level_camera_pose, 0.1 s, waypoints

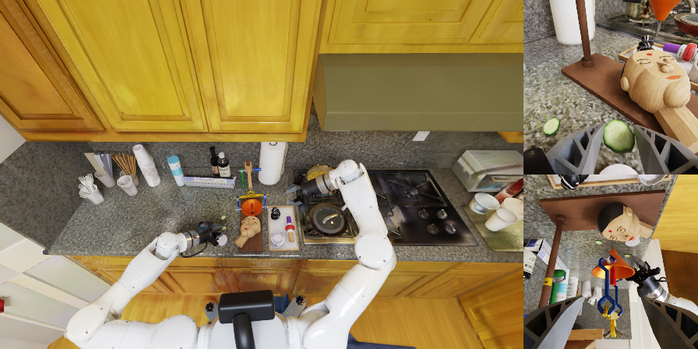R 106 824 611, -80 59 5, -7 -1 -100, 52. L -208 1023 564, 68 50 54, 63 -1 -78, 26. Camera 1111, -1 74 68, 100 1 0
R527706403420559505493499400052 L448756391568550554563499422026

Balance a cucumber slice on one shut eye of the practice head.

R527706403420560505493499400052 L469751400581550532537500407023
